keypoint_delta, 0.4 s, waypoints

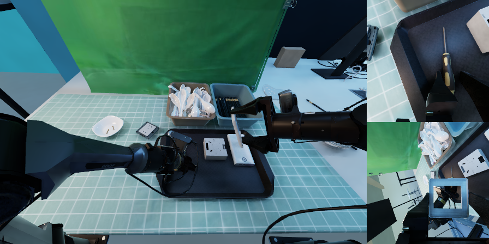R 163 274 247, -69 54 48, 39 84 -38, 87. L -1 497 257, 19 88 45, 91 1 -41, 45. Camera 521, 2 73 68, 100 -2 0

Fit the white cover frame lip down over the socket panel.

R500500500503506497497494503 L484412503528491489502516476
